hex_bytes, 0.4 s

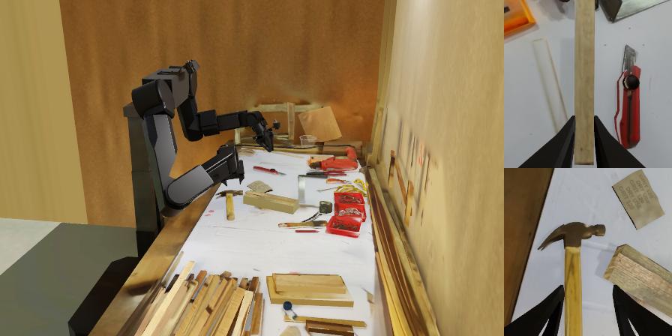R -75 711 1783, 9 86 51, 99 -13 5, 50. L 89 718 2228, 45 85 -27, -48 -3 -88, 18. Camera 807, 0 34 94, 100 0 0

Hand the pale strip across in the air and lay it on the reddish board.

76697A75C81188289E7CF993A638AD60C803B1DFFC
